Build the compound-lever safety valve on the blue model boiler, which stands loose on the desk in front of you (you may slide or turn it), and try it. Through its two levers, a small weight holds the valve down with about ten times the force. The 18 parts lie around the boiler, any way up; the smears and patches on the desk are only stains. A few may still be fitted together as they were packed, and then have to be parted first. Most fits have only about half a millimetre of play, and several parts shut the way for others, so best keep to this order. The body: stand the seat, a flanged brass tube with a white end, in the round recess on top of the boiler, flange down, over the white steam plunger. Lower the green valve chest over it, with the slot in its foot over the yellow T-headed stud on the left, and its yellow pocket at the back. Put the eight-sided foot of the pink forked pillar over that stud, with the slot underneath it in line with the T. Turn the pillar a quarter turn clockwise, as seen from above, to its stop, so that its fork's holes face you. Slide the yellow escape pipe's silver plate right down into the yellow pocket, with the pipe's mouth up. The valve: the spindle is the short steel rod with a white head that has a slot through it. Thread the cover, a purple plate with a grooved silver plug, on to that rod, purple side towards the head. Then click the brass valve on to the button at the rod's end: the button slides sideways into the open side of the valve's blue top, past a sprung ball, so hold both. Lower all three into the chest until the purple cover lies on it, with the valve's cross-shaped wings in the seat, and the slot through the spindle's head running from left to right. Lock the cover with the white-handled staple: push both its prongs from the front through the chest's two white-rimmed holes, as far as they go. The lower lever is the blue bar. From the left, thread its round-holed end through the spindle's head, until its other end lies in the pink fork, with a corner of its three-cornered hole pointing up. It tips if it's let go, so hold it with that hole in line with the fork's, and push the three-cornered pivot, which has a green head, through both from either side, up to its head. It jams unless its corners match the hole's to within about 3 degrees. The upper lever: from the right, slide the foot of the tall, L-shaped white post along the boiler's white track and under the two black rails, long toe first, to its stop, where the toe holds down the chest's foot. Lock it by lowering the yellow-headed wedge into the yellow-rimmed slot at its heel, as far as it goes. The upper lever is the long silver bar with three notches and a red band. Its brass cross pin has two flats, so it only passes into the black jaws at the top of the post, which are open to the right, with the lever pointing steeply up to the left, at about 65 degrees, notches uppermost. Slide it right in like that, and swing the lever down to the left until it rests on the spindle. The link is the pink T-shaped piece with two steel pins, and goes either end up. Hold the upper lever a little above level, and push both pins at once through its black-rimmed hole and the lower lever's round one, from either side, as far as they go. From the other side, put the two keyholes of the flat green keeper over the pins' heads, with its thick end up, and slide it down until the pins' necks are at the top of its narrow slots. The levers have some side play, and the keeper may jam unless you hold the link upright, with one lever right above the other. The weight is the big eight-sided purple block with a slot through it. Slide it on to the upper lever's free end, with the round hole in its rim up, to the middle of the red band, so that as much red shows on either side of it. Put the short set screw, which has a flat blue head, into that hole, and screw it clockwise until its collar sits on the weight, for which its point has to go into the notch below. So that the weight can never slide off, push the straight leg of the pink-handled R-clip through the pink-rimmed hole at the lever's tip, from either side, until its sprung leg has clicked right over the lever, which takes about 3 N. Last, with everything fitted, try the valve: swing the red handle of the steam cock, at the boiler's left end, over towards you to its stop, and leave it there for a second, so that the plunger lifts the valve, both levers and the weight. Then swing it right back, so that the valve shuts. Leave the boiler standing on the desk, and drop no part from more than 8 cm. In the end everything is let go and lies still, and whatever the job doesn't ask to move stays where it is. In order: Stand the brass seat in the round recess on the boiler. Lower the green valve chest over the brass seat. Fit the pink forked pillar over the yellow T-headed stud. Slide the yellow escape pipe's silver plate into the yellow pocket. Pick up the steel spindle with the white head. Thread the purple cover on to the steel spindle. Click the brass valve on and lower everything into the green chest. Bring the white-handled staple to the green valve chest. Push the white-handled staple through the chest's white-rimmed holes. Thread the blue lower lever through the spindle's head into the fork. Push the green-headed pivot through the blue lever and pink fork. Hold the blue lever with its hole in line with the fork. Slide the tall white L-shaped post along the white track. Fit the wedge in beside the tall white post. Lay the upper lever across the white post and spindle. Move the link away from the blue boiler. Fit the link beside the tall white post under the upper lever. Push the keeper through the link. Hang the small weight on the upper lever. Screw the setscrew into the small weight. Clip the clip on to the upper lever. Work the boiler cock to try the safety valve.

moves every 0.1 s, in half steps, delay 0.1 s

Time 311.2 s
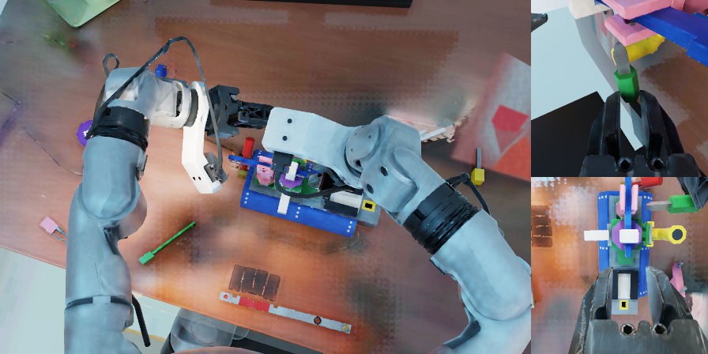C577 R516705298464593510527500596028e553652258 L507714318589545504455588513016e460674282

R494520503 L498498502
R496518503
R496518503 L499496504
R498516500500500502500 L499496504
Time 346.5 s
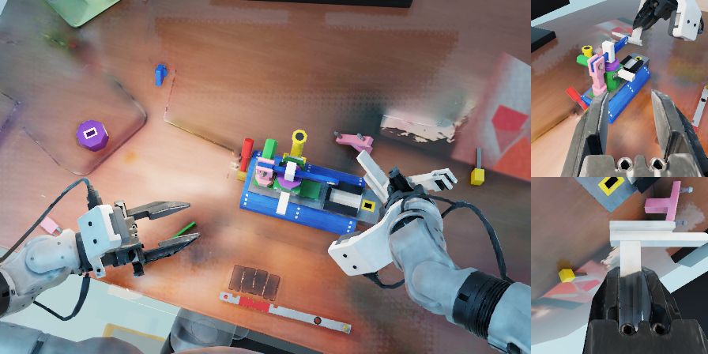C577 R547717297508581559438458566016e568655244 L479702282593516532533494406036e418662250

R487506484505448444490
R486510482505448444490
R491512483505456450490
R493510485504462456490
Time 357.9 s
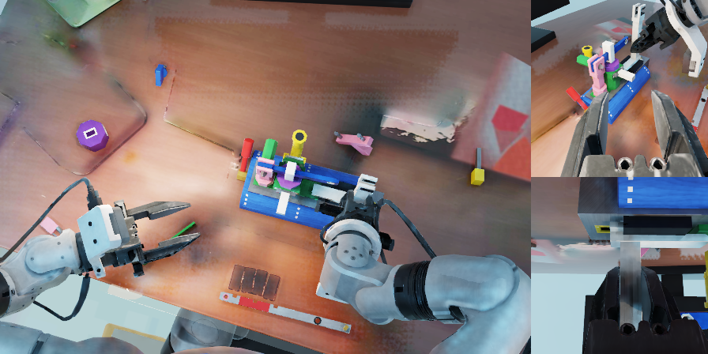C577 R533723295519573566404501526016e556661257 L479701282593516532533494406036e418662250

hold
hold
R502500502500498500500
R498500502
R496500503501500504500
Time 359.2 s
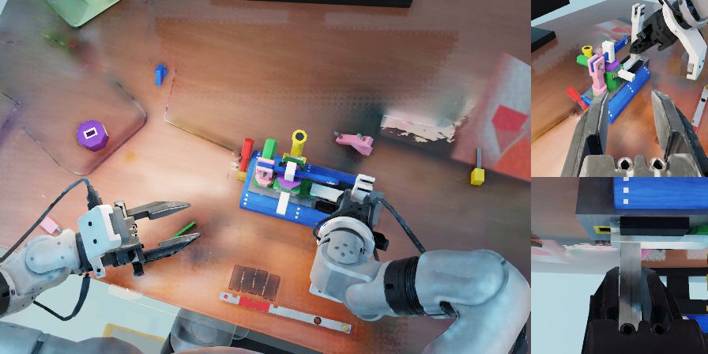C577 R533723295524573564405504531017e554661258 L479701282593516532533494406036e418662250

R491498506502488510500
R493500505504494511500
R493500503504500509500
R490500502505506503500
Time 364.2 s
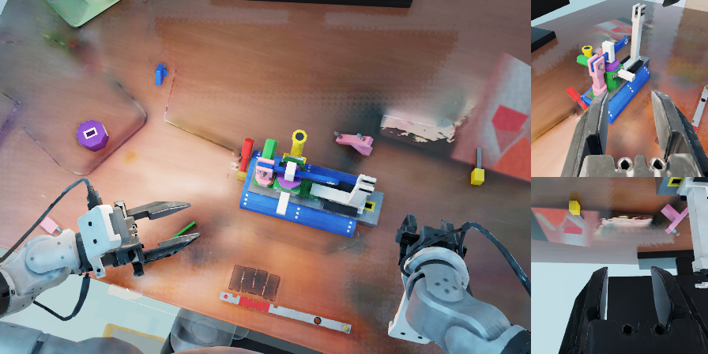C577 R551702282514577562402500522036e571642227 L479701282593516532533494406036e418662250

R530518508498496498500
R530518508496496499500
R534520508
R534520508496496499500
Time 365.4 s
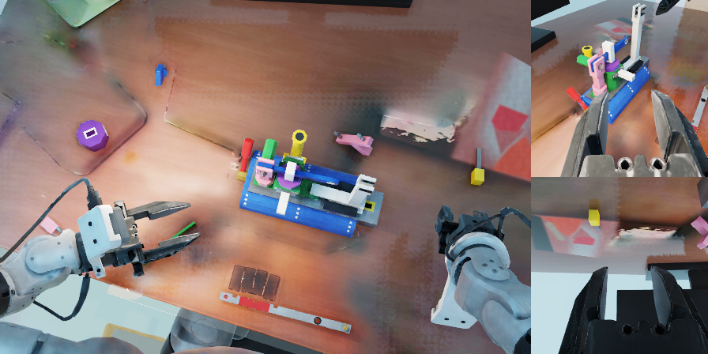C577 R564711287511579560402500518036e572644228 L479701282593516532533494406036e418662250

R527522515500498498500
R523518514
R523520514498498498500
R521524514
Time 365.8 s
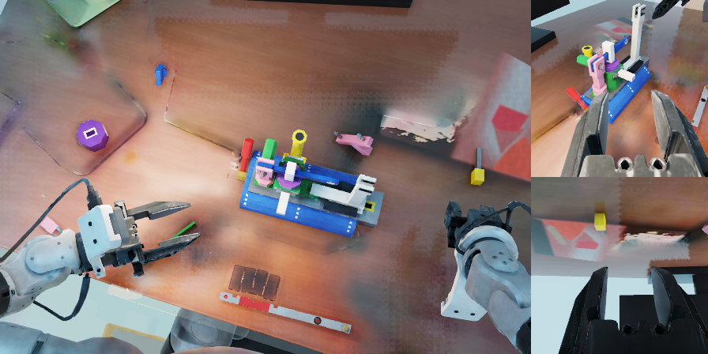C577 R567714289510579560401500517036e572646231 L479701282593516532533494406036e418662250

R523526516e501522516
R523526516e503524514
R522520518502498498500
R516514521
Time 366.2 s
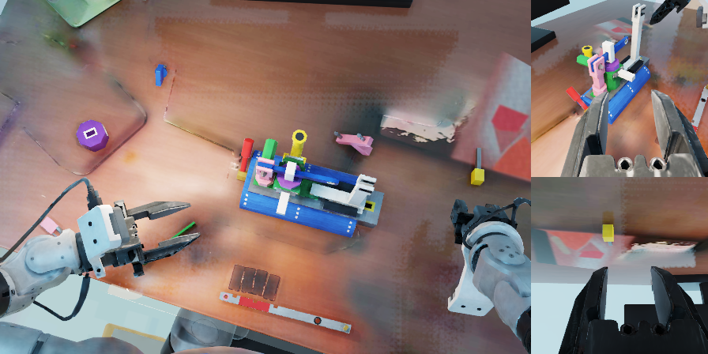C577 R571720291509580559401500516036e572650234 L479701282593516532533494406036e418662250

R518514517
R517514515500498500500
R517512513
R514510509
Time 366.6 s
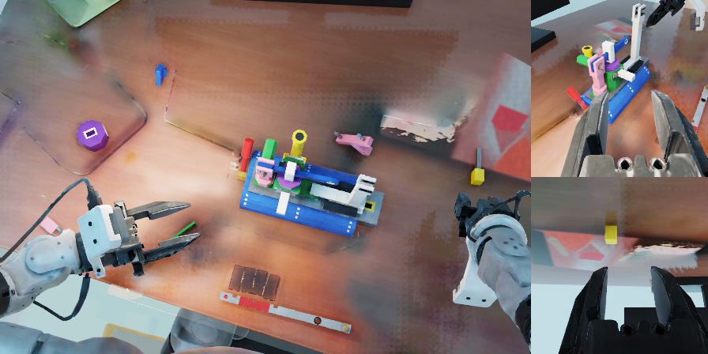C577 R573723294508580559401500515036e572652236 L479701282593516532533494406036e418662250

R513510506
R512510508
R512512508
R511512506
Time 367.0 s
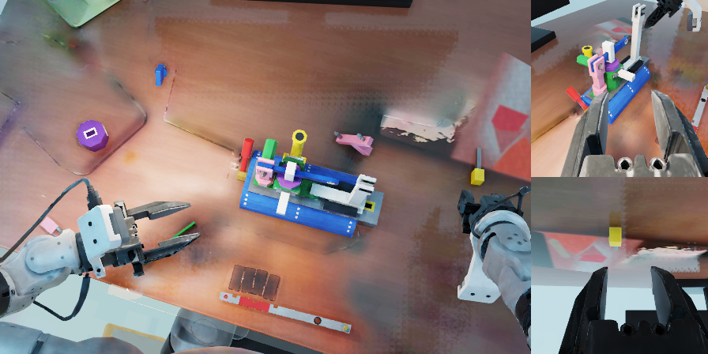C577 R575724295508580559401500514036e571653238 L479701282593516532533494406036e418662250

R511508506
R509506506
R509506506
R509506506
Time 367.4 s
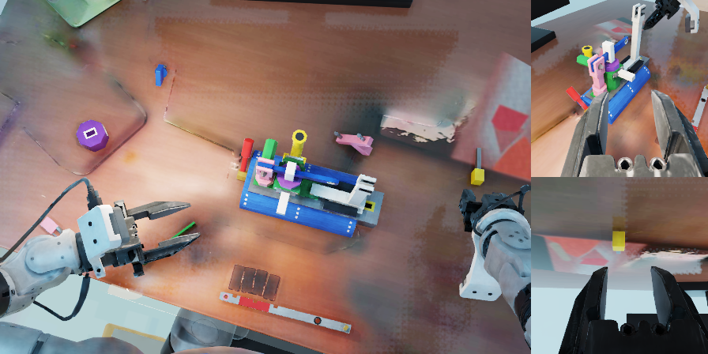C577 R576726296508580559401500514036e571655239 L479701282593516532533494406036e418662250

R509506506
R509506506
R509506506
R509506506
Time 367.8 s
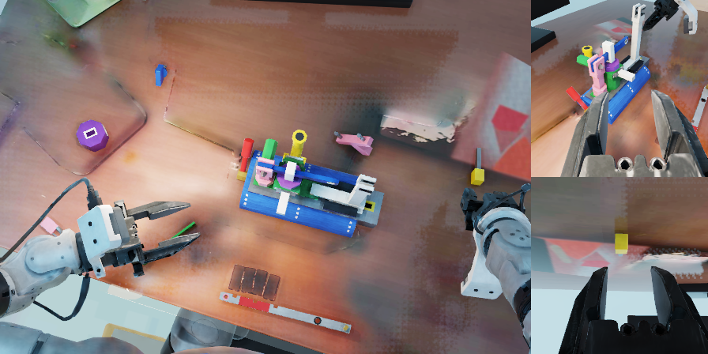C577 R577727296508581559401500513036e571656240 L479701282593516532533494406036e418662250

R509506506
R509506506500500500500
R511506506
R511506506
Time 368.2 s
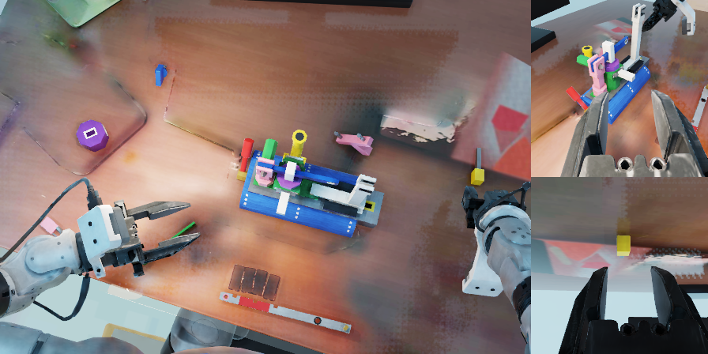C577 R577728297508580559401500513036e570657241 L479701282593516532533494406036e418662250

R509506502
R506504501
R506502499
R504500501
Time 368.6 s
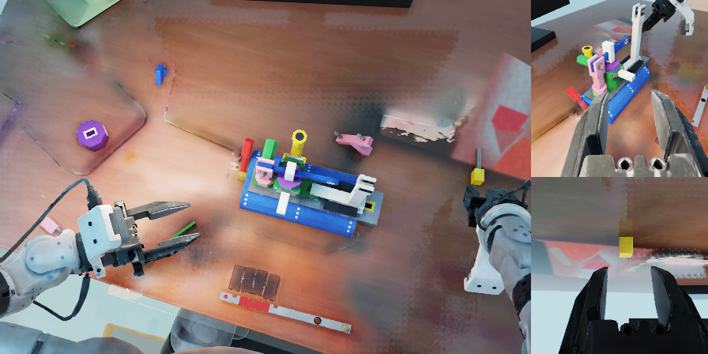C577 R578729298507580559401500513036e570658241 L479701282593516532533494406036e418662250

R504500501
R506500499
R504500499
R504500501
R504500501
R504500501
R504500499
R504500499
R504500501
R504500501
R506500501
R506500501
R504500501
R504500499
R504502499
hold
R504500499
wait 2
R504500501
R504500501
R505506505
R504514511
R505516513
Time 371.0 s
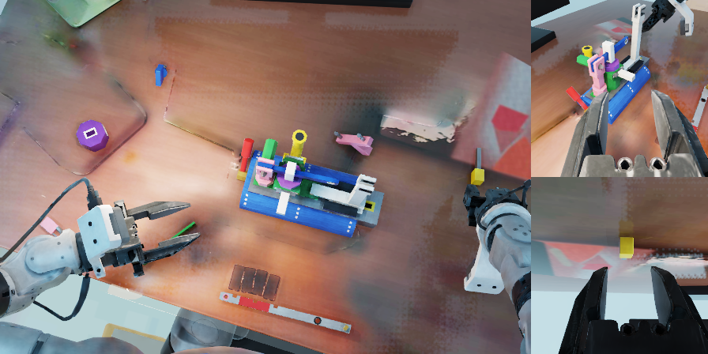C577 R578730298507581559401500513036e570658242 L479701282593516532533494406036e418662250

R507514513
R509512513500504500500
R508512511
R508510511
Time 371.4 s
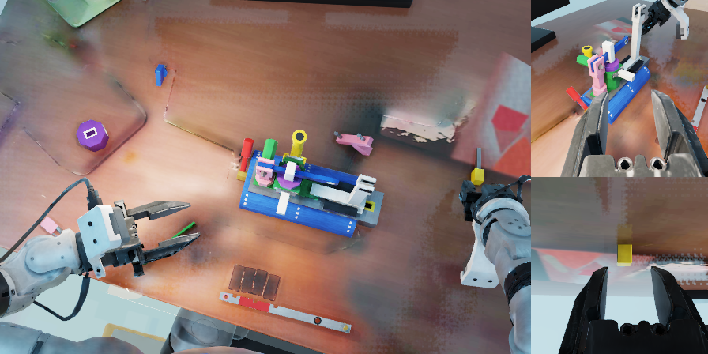C577 R578733300507581559401499513036e568661244 L479702282593516532533494406036e418662250

R505506507
R507504505
R507506505
R505508505
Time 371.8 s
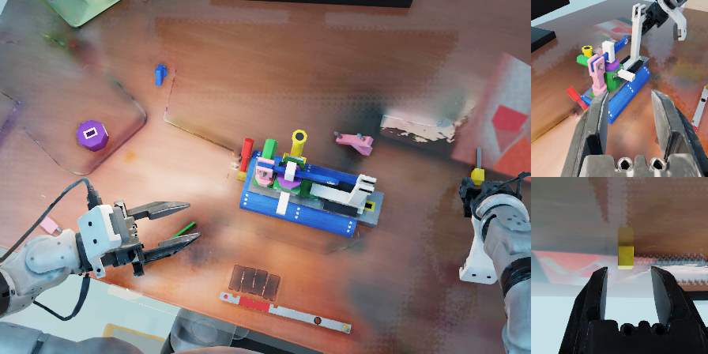C577 R578734302507581559401499513036e568663245 L479702282593516532533494406036e418662250

R505508507
R505506507
R507506507
R507504505
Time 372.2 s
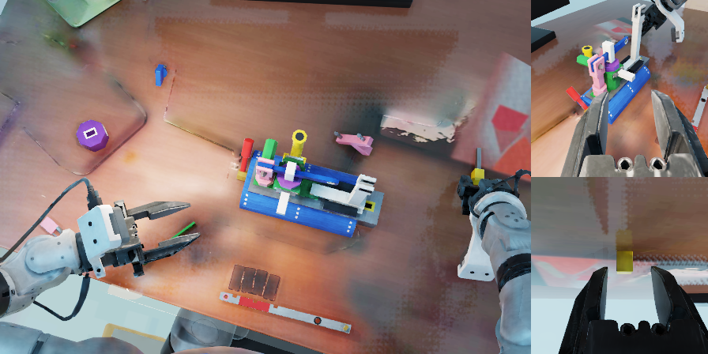C577 R578735303507581559401499513036e567664246 L479702282593516532533494406036e418662250

R507506505
R507506505500504500500
R507508505
R505506505
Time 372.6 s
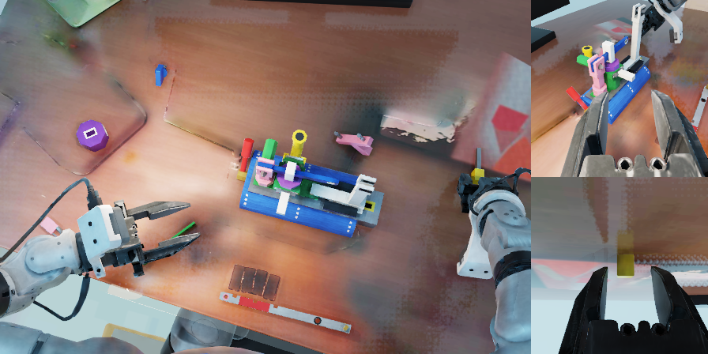C577 R578736304507581559401499514036e566666247 L479702282593516532533494406036e418662250

R505506505
R507506505
R507504503500502498463
R508500500500502498463
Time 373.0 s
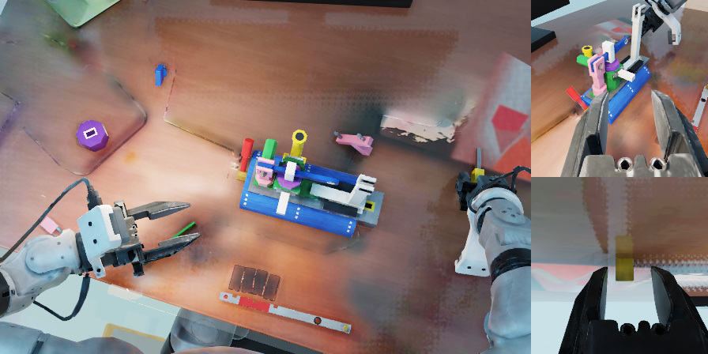C577 R578738305508581559401499514029e565668248 L479702282593516532533494406036e418662250

R506500501500502498478
R504500501500500498487
R506500501500500498487
R506500499500500500487
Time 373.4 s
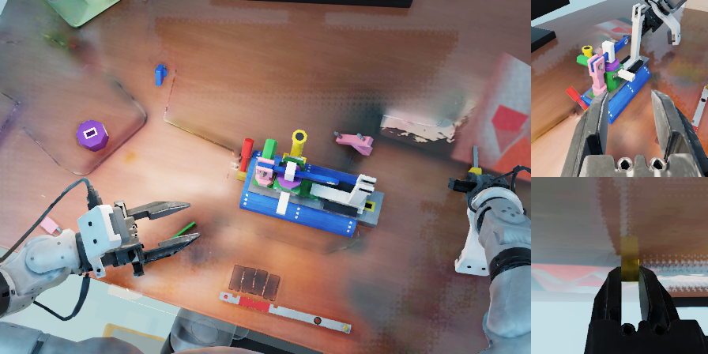C577 R578738305508581558401499515014e565668248 L479702282593516532533494406036e418662250

R506500499
R506500499
R506500499
R508500498
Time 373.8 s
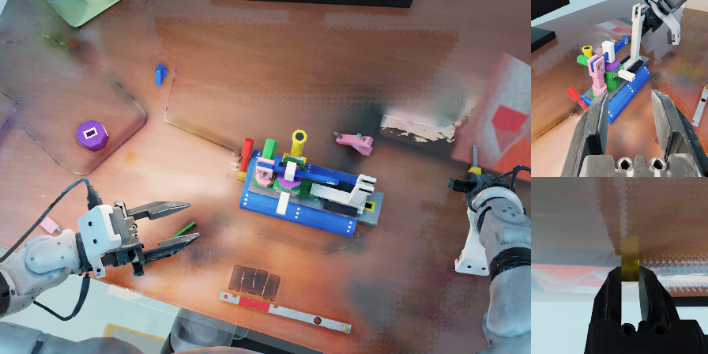C577 R578738305507581559401498514014e565668248 L479702282593516532533494406036e418662250

R508500498
R508500498
R508500498
R506500499
R504500499
R504500499
hold
hold
R504500499
R504500499
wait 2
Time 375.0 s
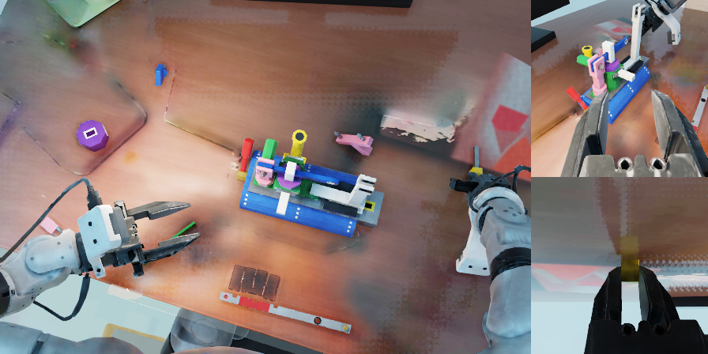C577 R579738305507581559401499514014e565668248 L479702282593516532533494406036e418662250

hold
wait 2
R494468499497506505490
R489438496494510509490
R469442488483526526490
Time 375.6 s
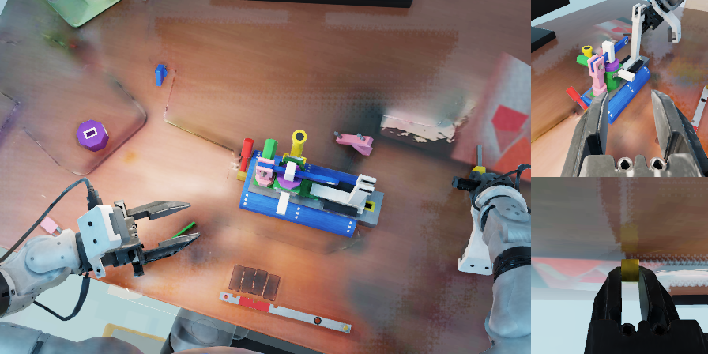C577 R579736305508581558401499516014e565667248 L479702282593516532533494406036e418662250

R444472482474536542490
R437486478467546551490
R439482481470548553490
R438478486470548553490
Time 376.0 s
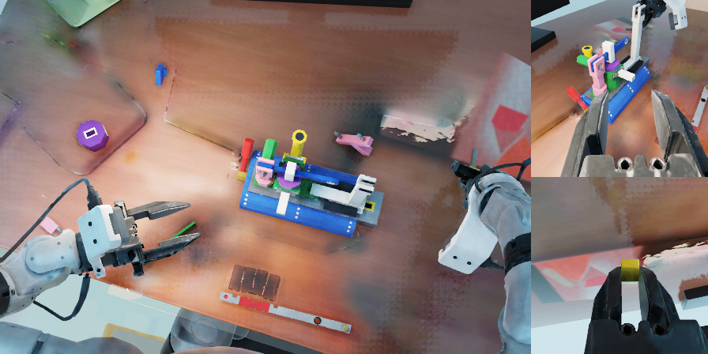C577 R573728302502590544410483540014e565659248 L479702282593516532533494406036e418662250

R436476486472548552490
R437474488472550552490
R435472490472550554490
R435472490472548554490
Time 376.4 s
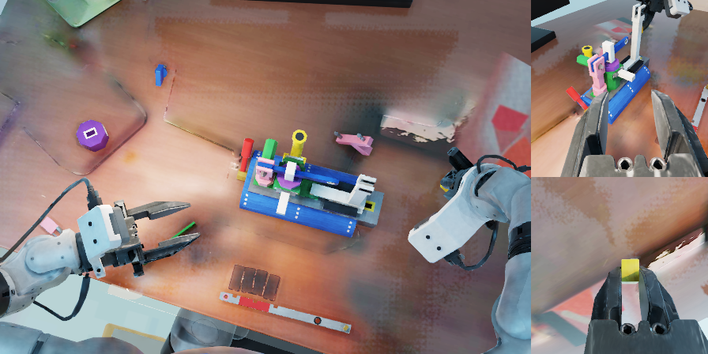C577 R564725298487595527434471569014e564659250 L479702282593516532533494406036e418662250

R437470492472548554490
R435470492474550554490
R438470494473552552490
R433470491472550554490
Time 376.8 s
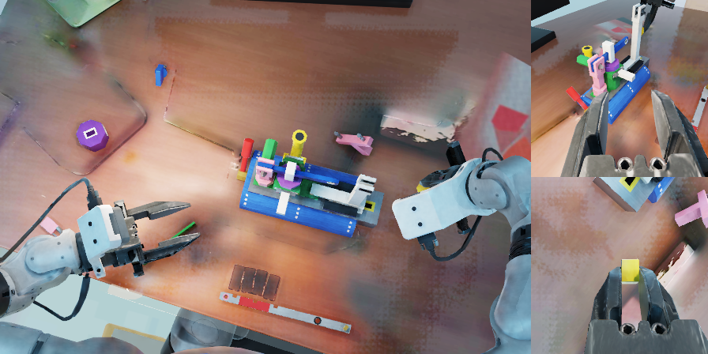C577 R555722296468593518463470588014e564661250 L479702282593516532533494406036e418662250

R435472490470550555490e516508479
R437472490470550553490e518508476
R435468492472550552490
R440466495477542547490
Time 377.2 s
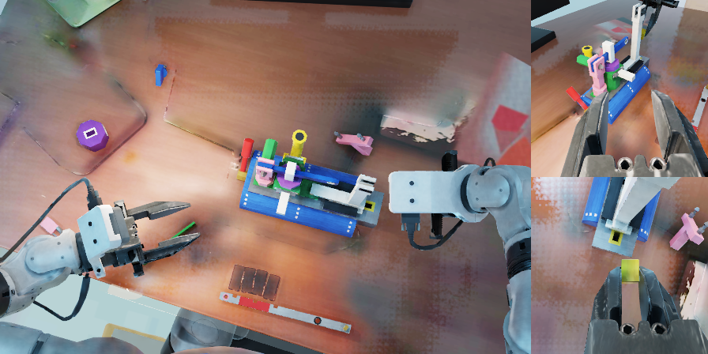C577 R546719293447584514500483599014e567662246 L479702282593516532533494406036e418662250

R448470494478538543490
R465478499487522527490
R480484502494512513490
R489490504501502506490
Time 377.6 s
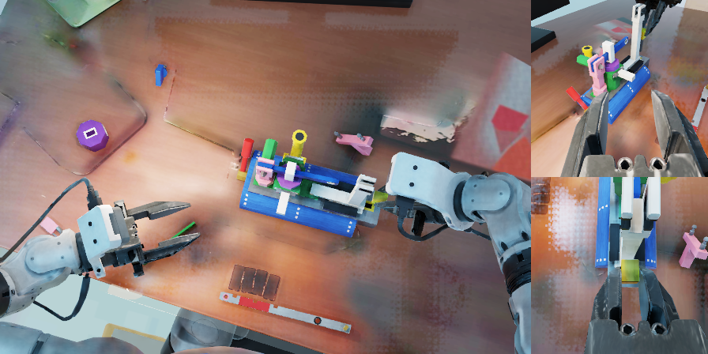C577 R538716292433572517525500597014e569662243 L479702282593516532533494406036e418662250

R491490504
R493490505
R493490505
R493490505
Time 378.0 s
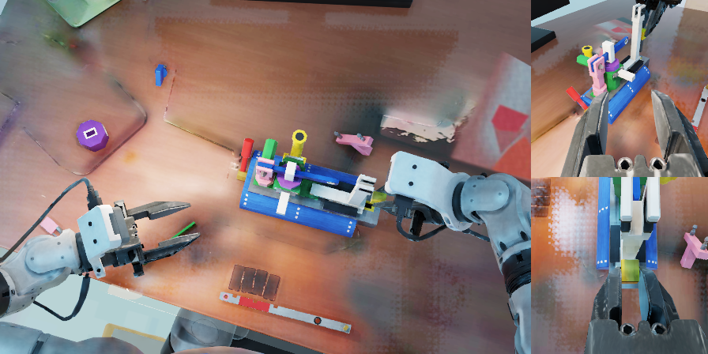C577 R538716292433572518526501597014e569662243 L479702282593516532533494406036e418662250

R493490505
R491490506
R491490504
R491490504
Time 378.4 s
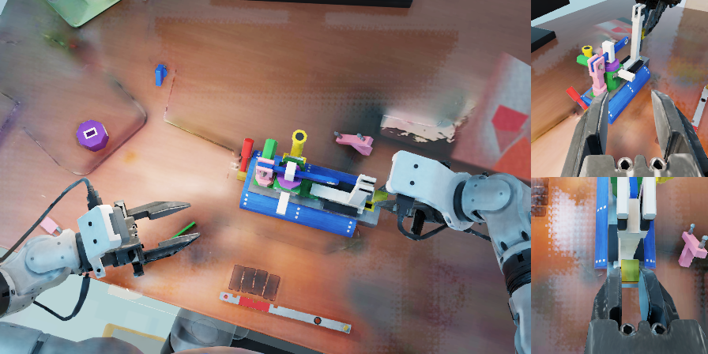C577 R538716292433572518526500596014e569662243 L479702282593516532533494406036e418662250

R491490504
R491490504
R491490504
R491490504
R491490504
R491490504
R491490504
R492492502
R496496501
hold
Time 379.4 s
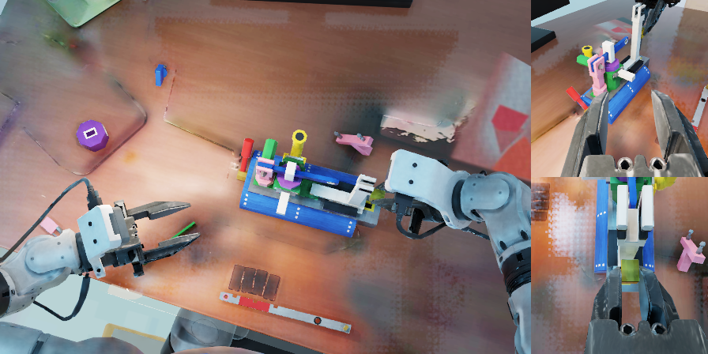C577 R537715292432571519526500597014e569662243 L479702282593516532533494406036e418662250

hold
hold
R498500500503502507490
R498502500505502513490
R498504502505500513490
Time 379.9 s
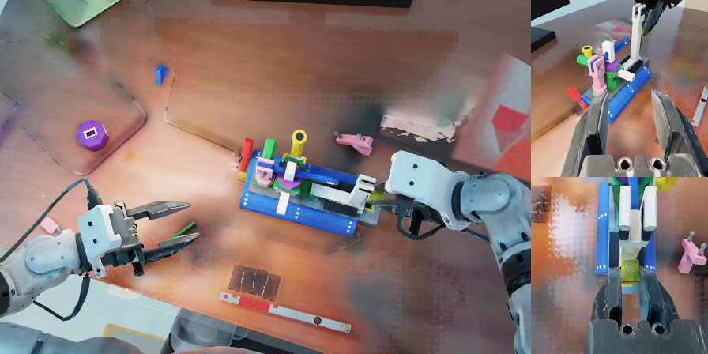C577 R537715292430569519526500597013e569662243 L479702282593516532533494406036e418662250

R499502504503500507490
R496500503
hold
hold
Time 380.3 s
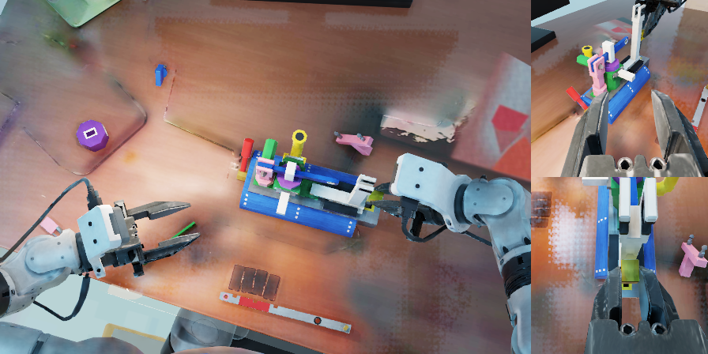C577 R536716292427565520526500596013e569664243 L479702282593516532533494406036e418662250

hold
R500502500
R500506500502500498490
R500506500
R500508500
R502512498
R502512498
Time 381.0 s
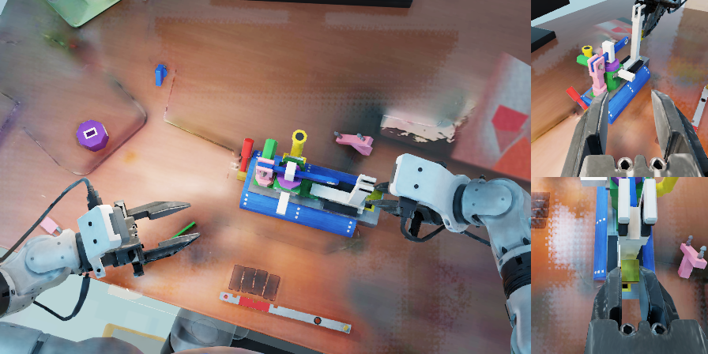C577 R536716292427565521527499596013e569665243 L479702282593516532533494406036e418662250

R504512499
R504512499
R504516497
R504518497
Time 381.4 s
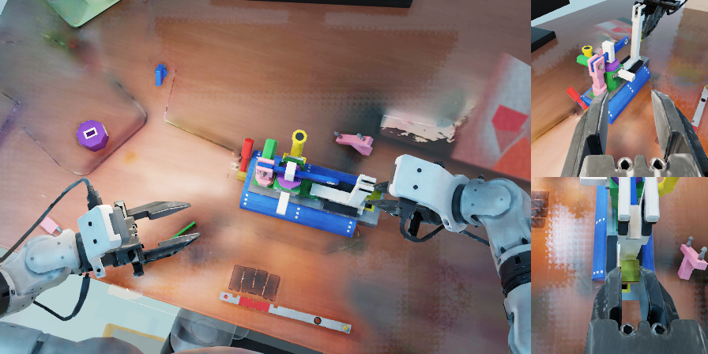C577 R536717293427565521526498597013e569665243 L479702282593516532533494406036e418662250

R503518495
R500500500500500500490
R500500500
hold
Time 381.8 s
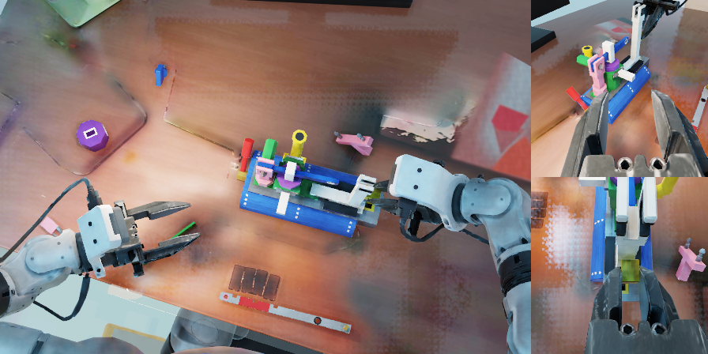C577 R536717293426564522526497597013e568666244 L479702282593516532533494406036e418662250

hold
R502496498
R502488498
R503490495497500496490
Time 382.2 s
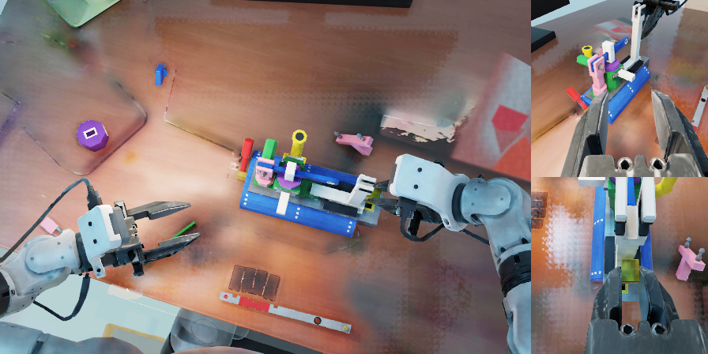C577 R536716293426564522526497597013e569666243 L479702282593516532533494406036e418662250

R505494495495502495490
R505500493495502493490
R505502493495502493490
R506502497
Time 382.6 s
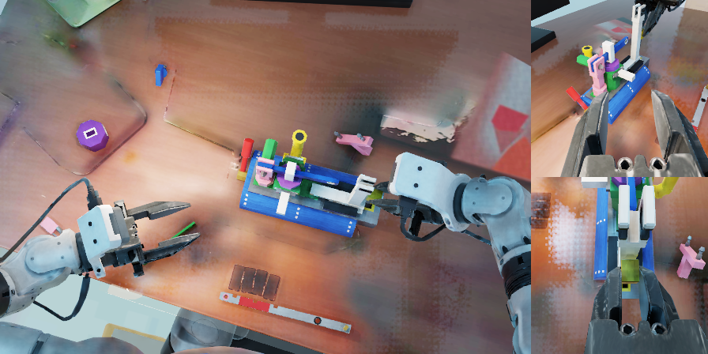C577 R536715292428566521527499596013e569664243 L479702282593516532533494406036e418662250

R506502499
R504502499
R504502499
R504502499
R504502499
R504502499
R504502499
R504502499
hold
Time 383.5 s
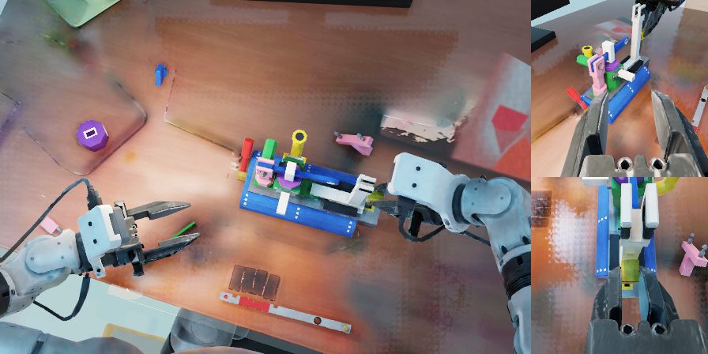C577 R536715292429567520527500596013e569663243 L479702282593516532533494406036e418662250

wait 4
R500502500
R500506500
R500506500
R500508500
R498510500
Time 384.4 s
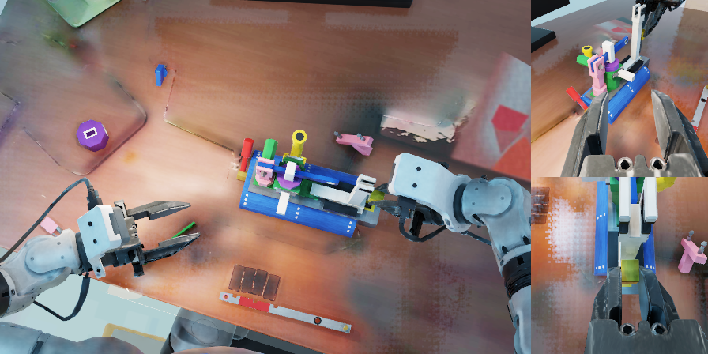C577 R537716292430568520527499596013e569663243 L479702282593516532533494406036e418662250

R498512500
R498512498
R498512498
R498512498
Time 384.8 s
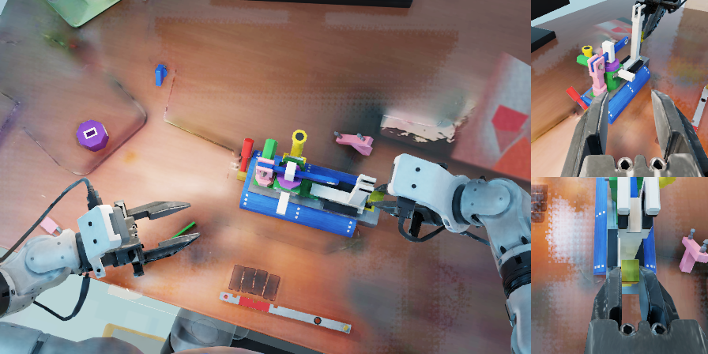C577 R537717292430568520527499596013e569664243 L479702282593516532533494406036e418662250

R498512498
R498512498
R498512500
R498512500
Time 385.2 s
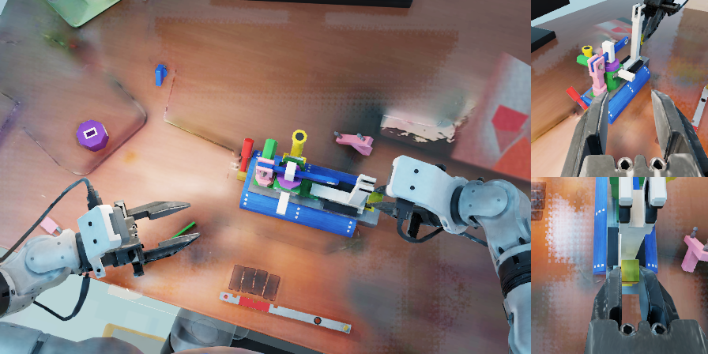C577 R537719292430568520527499596013e569665243 L479702282593516532533494406036e418662250

R498512498
R498512498
R498512498
R498512498
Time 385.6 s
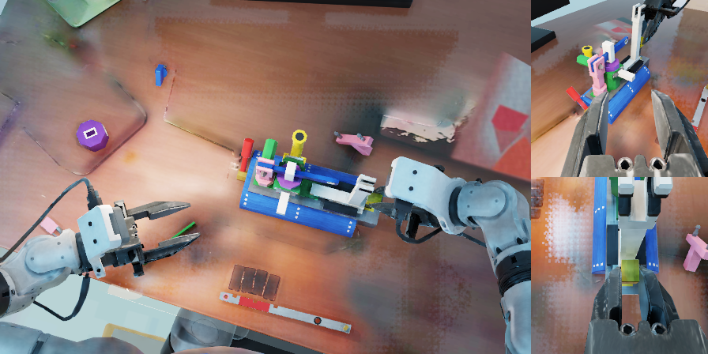C577 R537720292429568520527499596013e568666244 L479702282593516532533494406036e418662250

R500512498
R500512498
R498512500
R498510500
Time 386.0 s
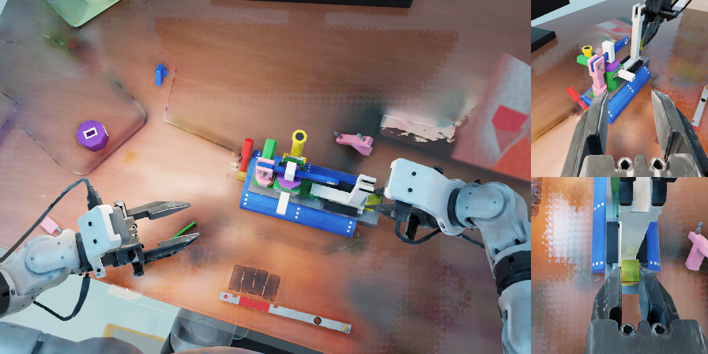C577 R537722292429568520527499596013e568668244 L479702282593516532533494406036e418662250

R498510500
R500512498
R500512500
R500512500
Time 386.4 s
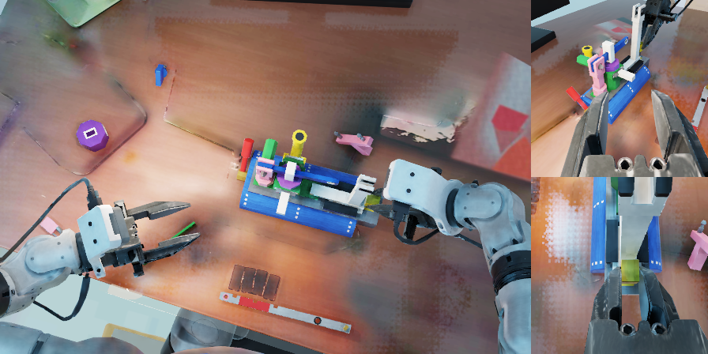C577 R537723292429568520527500596014e567669244 L479702282593516532533494406036e418662250

R500512498
R500512498
R498512498
R498512500
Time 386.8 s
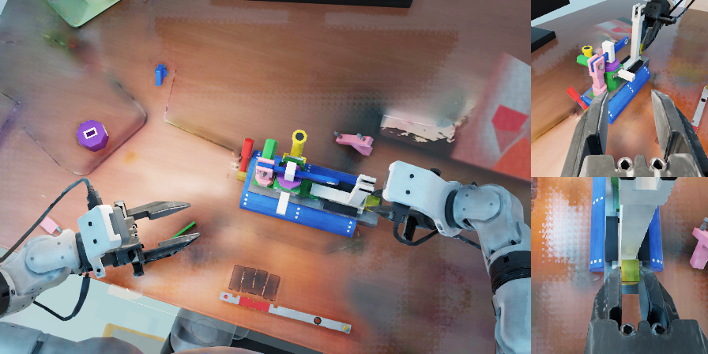C577 R537725292429568520527499596014e567670245 L479702282593516532533494406036e418662250

R498512500
R500512500
R500512498
R500512500
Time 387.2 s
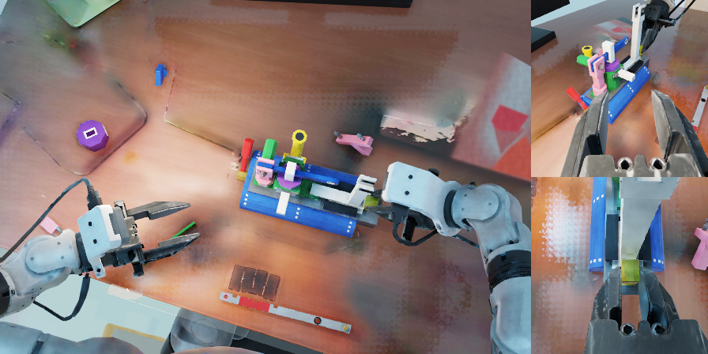C577 R537726292429568520526499597014e566671245 L479702282593516532533494406036e418662250

R500500500500500500490
hold
hold
hold
